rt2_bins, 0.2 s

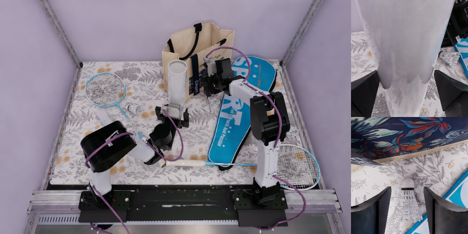R 509 -142 78, 63 32 -71, 45 -89 0, 51. L 348 18 156, 97 -25 7, -25 -97 -1, 80. Camera -178 9 961, 51 1 -86, 0 -100 -2

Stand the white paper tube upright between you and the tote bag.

0 128 128 114 128 127 128 100 127 128 128 128 128 128 1
